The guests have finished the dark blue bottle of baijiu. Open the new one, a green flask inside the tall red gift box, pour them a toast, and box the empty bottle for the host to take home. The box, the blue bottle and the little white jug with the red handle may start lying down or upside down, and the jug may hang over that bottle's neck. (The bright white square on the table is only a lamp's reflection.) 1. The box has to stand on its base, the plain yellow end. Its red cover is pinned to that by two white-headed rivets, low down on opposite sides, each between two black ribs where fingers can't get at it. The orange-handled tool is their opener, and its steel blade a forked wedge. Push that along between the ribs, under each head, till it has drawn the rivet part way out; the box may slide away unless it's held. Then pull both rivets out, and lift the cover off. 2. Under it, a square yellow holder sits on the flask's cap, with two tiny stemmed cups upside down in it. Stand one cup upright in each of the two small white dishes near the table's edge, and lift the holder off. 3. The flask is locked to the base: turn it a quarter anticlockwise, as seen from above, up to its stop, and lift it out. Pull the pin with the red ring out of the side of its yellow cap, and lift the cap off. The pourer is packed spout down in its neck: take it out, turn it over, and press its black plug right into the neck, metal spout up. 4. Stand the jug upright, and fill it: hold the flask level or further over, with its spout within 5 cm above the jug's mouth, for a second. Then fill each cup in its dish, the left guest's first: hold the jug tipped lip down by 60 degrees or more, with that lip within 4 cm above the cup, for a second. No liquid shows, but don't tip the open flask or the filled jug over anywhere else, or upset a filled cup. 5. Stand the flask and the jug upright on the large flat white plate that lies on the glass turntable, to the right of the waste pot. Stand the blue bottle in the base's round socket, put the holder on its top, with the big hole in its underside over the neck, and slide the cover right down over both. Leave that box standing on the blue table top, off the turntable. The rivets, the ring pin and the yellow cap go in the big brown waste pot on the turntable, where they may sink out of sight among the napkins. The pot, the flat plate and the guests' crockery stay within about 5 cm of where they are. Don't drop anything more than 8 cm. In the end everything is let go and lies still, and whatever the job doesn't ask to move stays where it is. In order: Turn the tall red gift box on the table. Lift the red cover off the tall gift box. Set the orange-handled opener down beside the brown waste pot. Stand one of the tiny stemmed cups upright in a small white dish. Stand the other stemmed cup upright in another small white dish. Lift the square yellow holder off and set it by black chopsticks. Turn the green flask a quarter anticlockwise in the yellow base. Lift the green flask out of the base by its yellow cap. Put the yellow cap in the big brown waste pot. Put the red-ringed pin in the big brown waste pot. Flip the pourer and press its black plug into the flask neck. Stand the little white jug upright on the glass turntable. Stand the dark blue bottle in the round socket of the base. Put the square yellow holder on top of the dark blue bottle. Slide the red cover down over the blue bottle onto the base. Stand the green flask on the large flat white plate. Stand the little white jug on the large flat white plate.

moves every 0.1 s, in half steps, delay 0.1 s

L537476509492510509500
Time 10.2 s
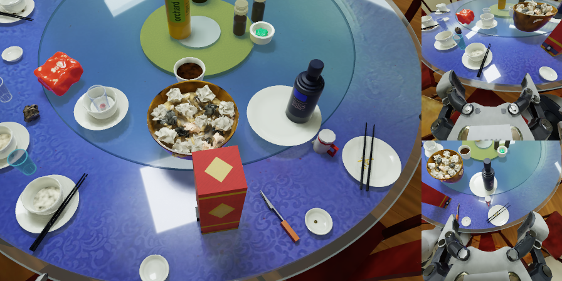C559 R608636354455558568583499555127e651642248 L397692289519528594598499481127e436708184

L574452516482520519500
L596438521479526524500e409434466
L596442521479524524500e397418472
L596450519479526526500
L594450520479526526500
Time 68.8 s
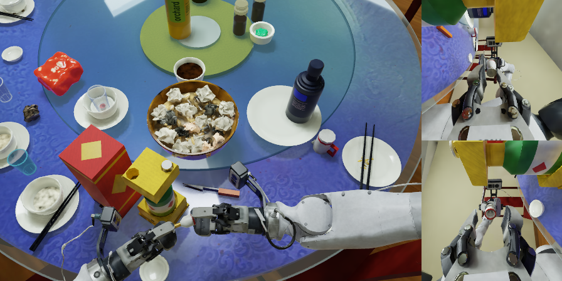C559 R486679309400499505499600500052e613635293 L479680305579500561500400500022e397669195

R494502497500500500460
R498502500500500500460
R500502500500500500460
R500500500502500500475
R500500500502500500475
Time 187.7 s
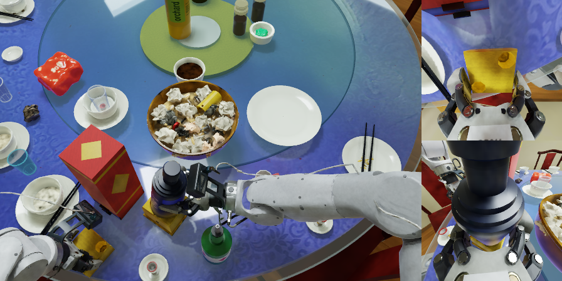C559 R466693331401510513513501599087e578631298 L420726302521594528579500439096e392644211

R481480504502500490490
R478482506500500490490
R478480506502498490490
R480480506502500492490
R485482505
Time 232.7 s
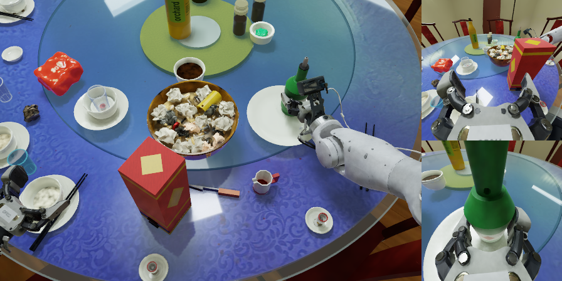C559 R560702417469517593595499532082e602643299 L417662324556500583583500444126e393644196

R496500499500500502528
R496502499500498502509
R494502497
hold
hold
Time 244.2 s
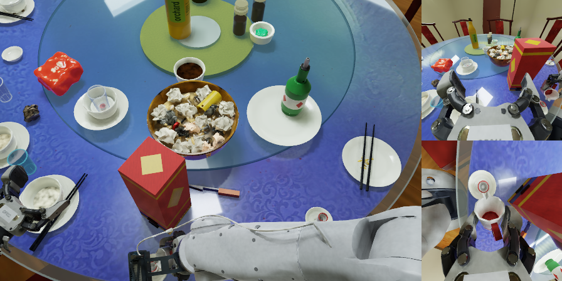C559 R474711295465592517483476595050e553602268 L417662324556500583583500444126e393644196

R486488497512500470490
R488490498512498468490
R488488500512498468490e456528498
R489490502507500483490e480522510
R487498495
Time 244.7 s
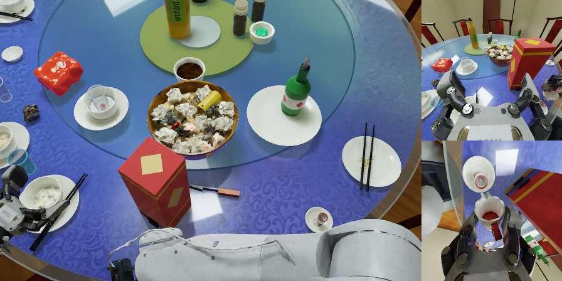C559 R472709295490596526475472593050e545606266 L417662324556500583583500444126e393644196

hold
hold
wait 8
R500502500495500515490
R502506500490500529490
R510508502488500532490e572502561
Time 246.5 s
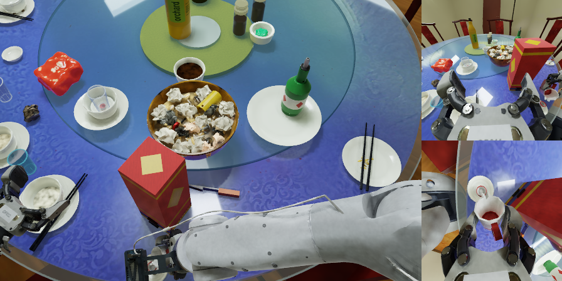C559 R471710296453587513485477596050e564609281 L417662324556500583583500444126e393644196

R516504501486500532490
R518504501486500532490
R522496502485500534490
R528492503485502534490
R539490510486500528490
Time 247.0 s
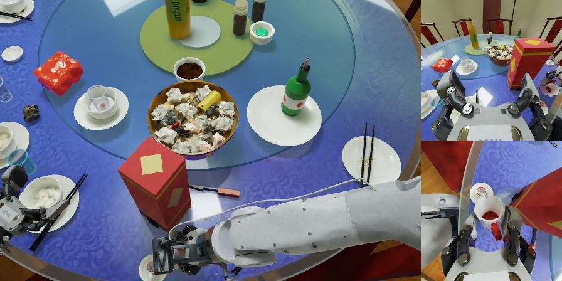C559 R475708297426567503491485599050e583615289 L417662324556500583583500444126e393644196

R550492516487500524490
R558500527491500517490
R566508529495498507490
R560508528
R559506530
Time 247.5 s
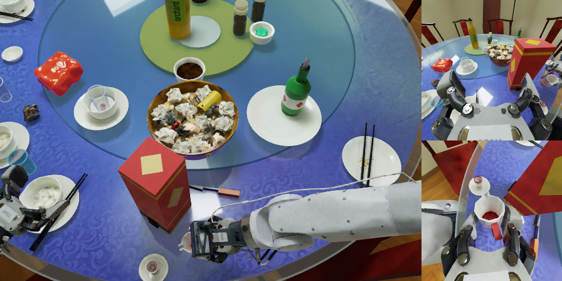C559 R487708302419558498491490599050e598620291 L417662324556500583583500444126e393644196

R561506530500498502490
R565508535
R542504526
R542502526
R554502529500498502490
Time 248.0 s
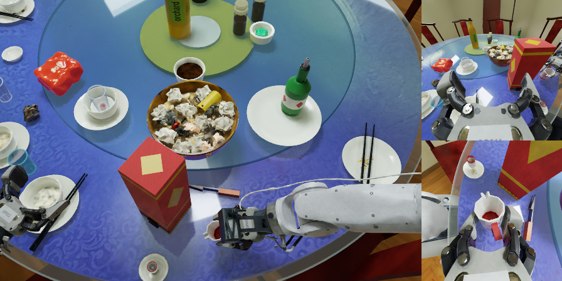C559 R502710309418558496489491599050e609621288 L417662324556500583583500444126e393644196

R566504539
R542502526
R540500526500500500490
R554498529500496500490
R565498541
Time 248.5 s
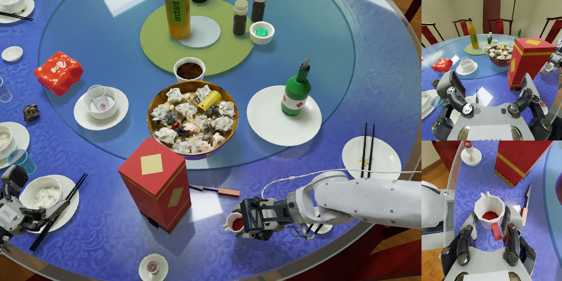C559 R514711315419558494487491599050e616623285 L417662324556500583583500444126e393644196

R542498526
R542496526502500502490
R554494529
R565494541500500500490
R540494526
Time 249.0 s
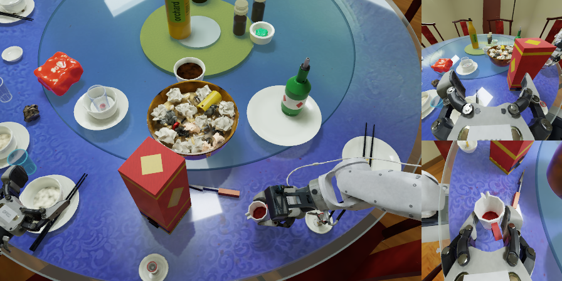C559 R529711323419558493485491598050e623626282 L417662324556500583583500444126e393644196

R540492526
R554490527500498502490
R566488539
R541492528
R542492524502500500490
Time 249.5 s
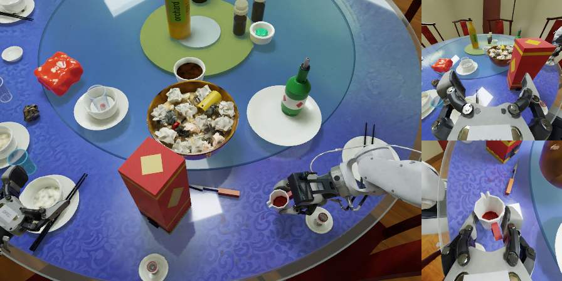C559 R541709330419557493485491598050e628628279 L417662324556500583583500444126e393644196

R554490525
R566488537502498502490e505502497
R540492524e491490502
R546500517500498498490
R561498510
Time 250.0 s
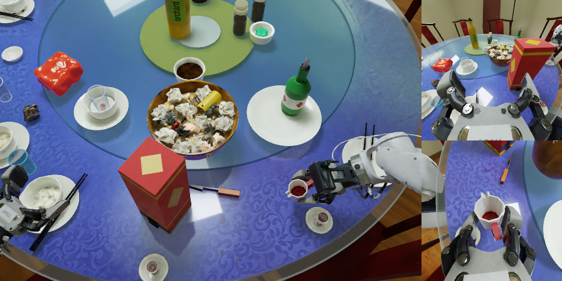C559 R553708334419558489480491598050e629629279 L417662324556500583583500444126e393644196

R570496518500498500490
R570498507500494502490e500500500
R569500499500492502490e493494503
R572506496498494498490
R545502500
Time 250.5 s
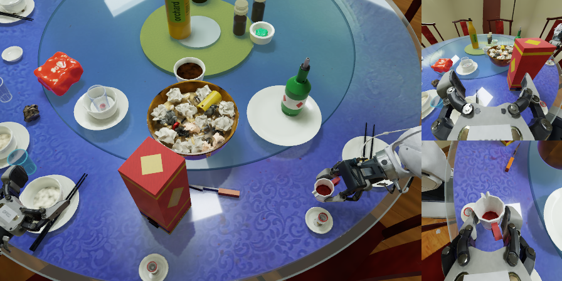C559 R571708335420558484474491596050e630630278 L417662324556500583583500444126e393644196

R535502499500498500490e487488506
R534502490500494500490e480482510
R538506493
R529504495500498500490
R523500496
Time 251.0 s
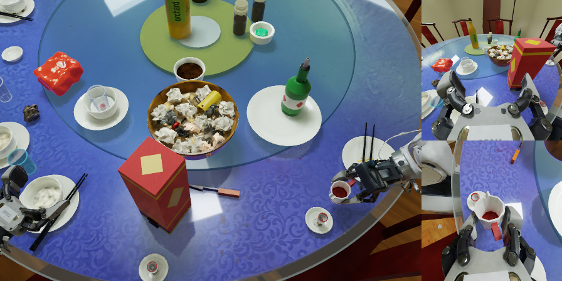C559 R579709334420558481471491595050e629629279 L417662324556500583583500444126e393644196

R519500498500498502490e486492510
R517500497e481490513
R517504497498498498490
R515504495
R515502497500498500490
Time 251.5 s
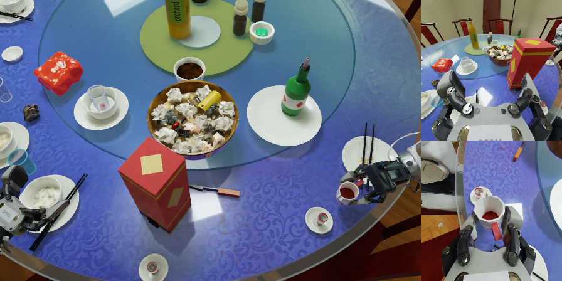C559 R583709333420557480470491595050e627629280 L417662324556500583583500444126e393644196

R511500498
hold
hold
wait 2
R489504492509498487490
R481508484517498475490
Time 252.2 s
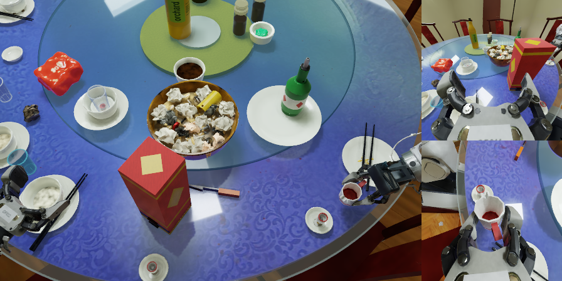C559 R585711333423561481469490595050e627626279 L417662324556500583583500444126e393644196

R473498481521498474490
R476498479521498476490e474428466
R485496485511498486490e466448487
R492500486510498481490
R493504493517500475490
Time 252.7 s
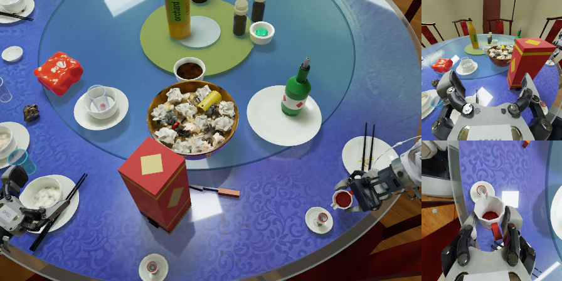C559 R581711330438578492466483592050e623613272 L417662324556500583583500444126e393644196

R488496489520500471490
R490496488518500471490
R492494490520498471490e455448469
R494492491520498471490
R496492491520498469490
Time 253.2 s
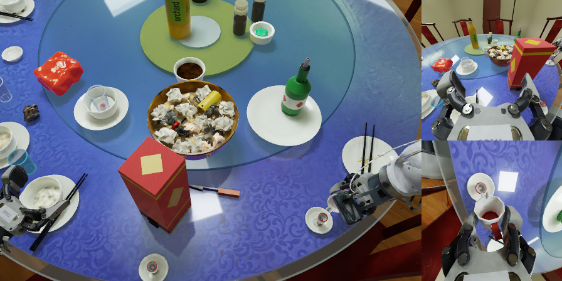C559 R580711329460591508461475589050e614602265 L417662324556500583583500444126e393644196

R495490493520498469490
R493490493520498469490
R493490493520498469490
R493494493512498482490
R495498493
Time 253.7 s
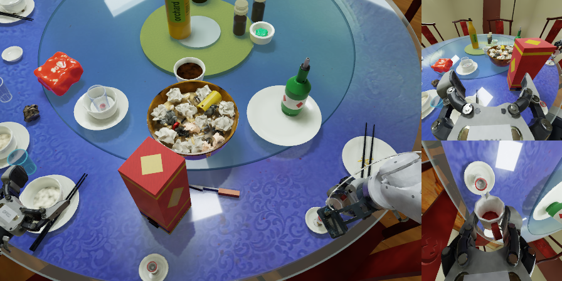C559 R579709329482596523454472584050e604594259 L417662324556500583583500444126e393644196

hold
hold
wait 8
R500504500489500514490
R500506502481500527490
R507508507480504531490
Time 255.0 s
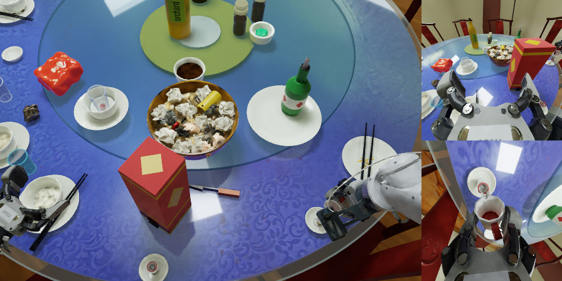C559 R578709327474595516455473585050e606596260 L417662324556500583583500444126e393644196

R507508507480502531490
R507510505478502530490
R509508508478502530490
R511506508478502530490
R513504509478502530490
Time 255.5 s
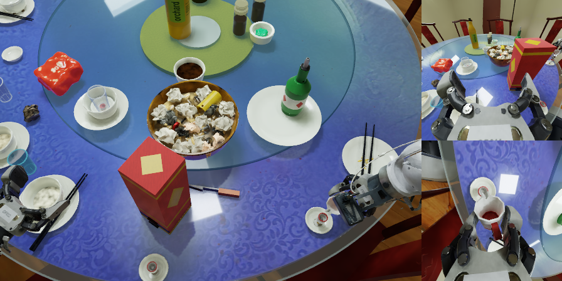C559 R579710328448586498462479590050e618606268 L417662324556500583583500444126e393644196

R514502511478502530490
R516500513480502531490
R521492518480502531490
R524486521478502530490e501554545
R512486533483510527490e494548542
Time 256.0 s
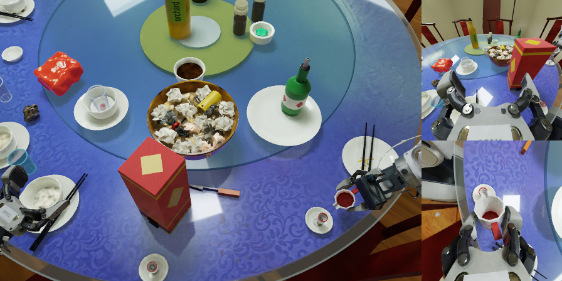C559 R582707330426565483467487594050e624619276 L417662324556500583583500444126e393644196

R500494541486516522490
R478494551490522519490
R462498558495528513490
R468500541498520508490
R468500537498520508490
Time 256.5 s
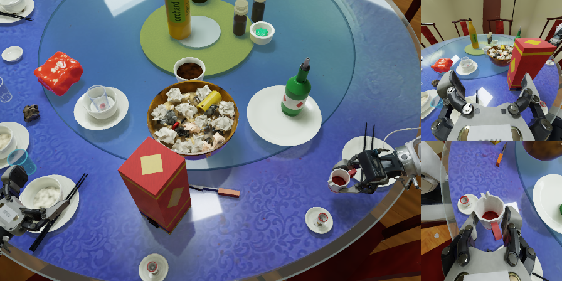C559 R577706342415553493486490599050e623626282 L417662324556500583583500444126e393644196

R462500550498526510490
R464500540497522507490
R465502542497522507490e468496520
R463502554498524510490e463498525
R471510545497520506490
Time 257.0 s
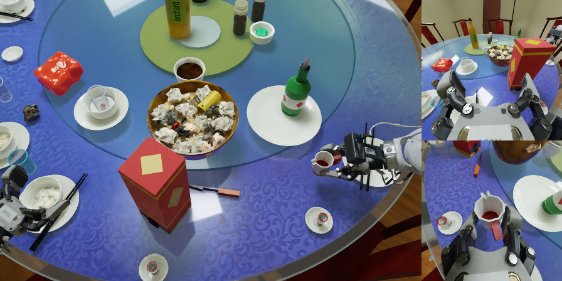C559 R567704356411544514512491599050e619627286 L417662324556500583583500444126e393644196

R476508550497522506490
R472502562498524508490
R471504557498522508490
R473504558498522508490
R471504564498524508490
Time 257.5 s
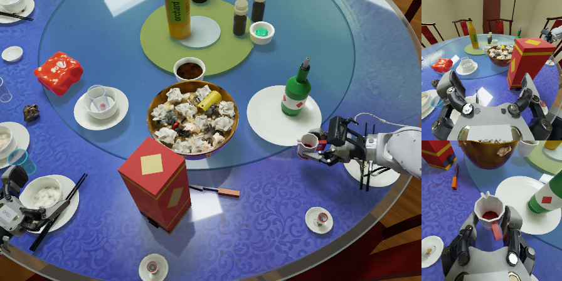C559 R560705371414538533534495594050e612629291 L417662324556500583583500444126e393644196

R472504562499524506490
R472504560498522508490
R474502560498522508490
R478504553499520506490
R483504533499512504490
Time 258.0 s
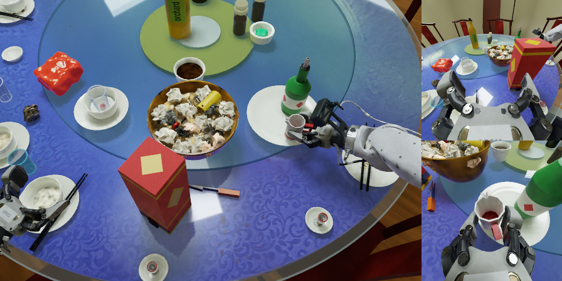C559 R554705386420533549552498585050e606632295 L417662324556500583583500444126e393644196

R487510526499508504490
R489512526499508504490e498522508
R490512522500508502490e498520508
R494506519502508502490
R496510511
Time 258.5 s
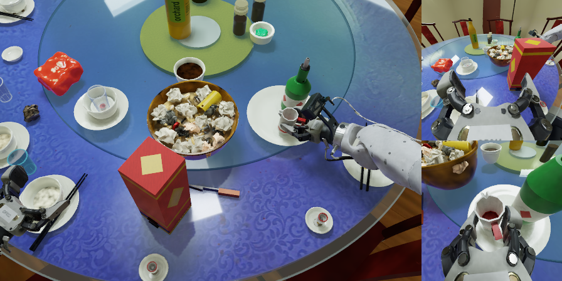C559 R551707393424531557560500580050e604636297 L417662324556500583583500444126e393644196

R497516504
R500516502
R500514502
R500514502
R500510500
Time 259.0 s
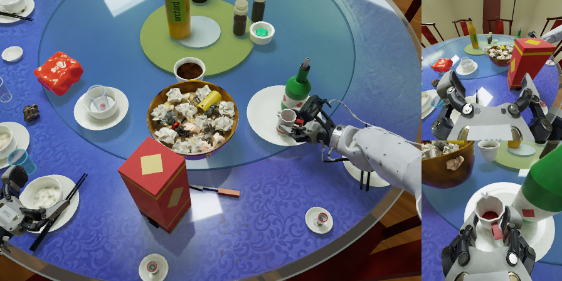C559 R551711394424531557560500580050e603639298 L417662324556500583583500444126e393644196

R500504500500500502524
R500498502500500502524
R502498502500500500520
hold
hold
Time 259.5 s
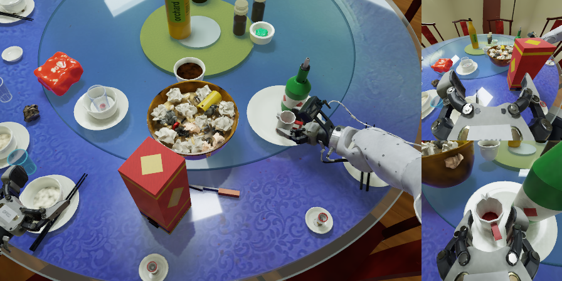C559 R551711394424531557560501580072e604639298 L417662324556500583583500444126e393644196

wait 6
R522492482
R545482466
R554476462
R552460461
R552446461
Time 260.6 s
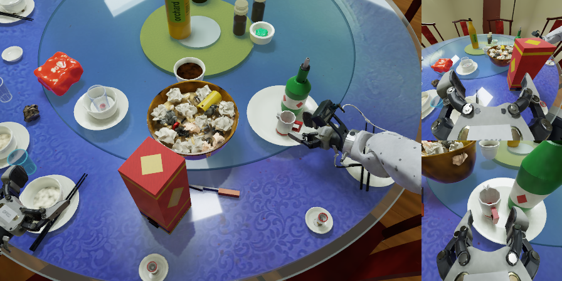C559 R561707386424532556560500580072e610632293 L417662324556500583583500444126e393644196

R547430468
R538424473
R519450483
R505482495
R499502496
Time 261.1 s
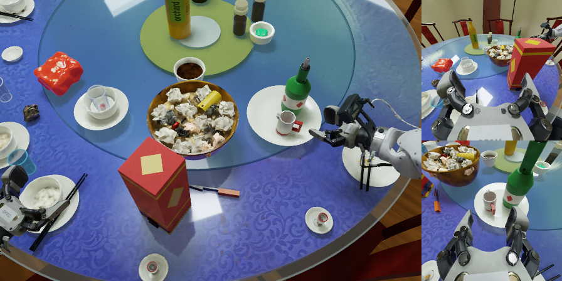C559 R568694381424531557560500580072e616623285 L417662324556500583583500444126e393644196

hold
hold
hold
hold
hold
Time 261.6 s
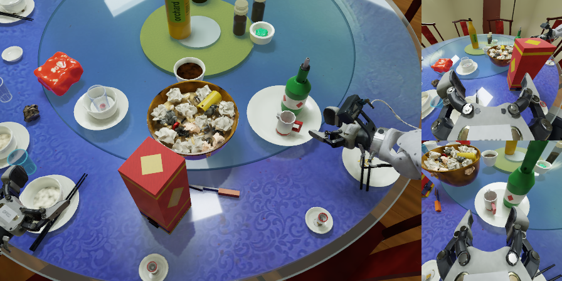C559 R568694381424531557560501580072e616623285 L417662324556500583583500444126e393644196

hold
hold
hold
hold
hold
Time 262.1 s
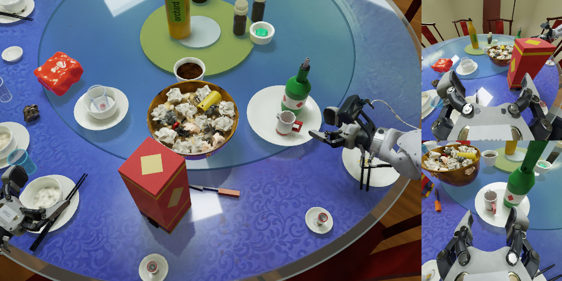C559 R568694381424531557560501580072e616623285 L417662324556500583583500444126e393644196

hold
hold
hold
hold
hold
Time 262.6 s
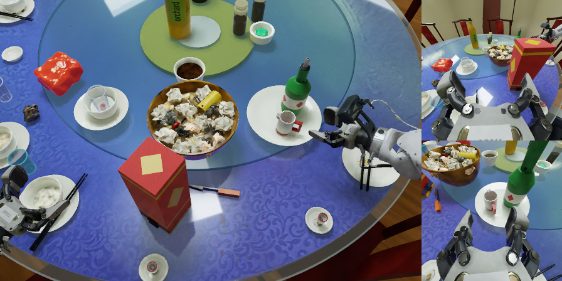C559 R568694381424531557560501580072e616623285 L417662324556500583583500444126e393644196

done
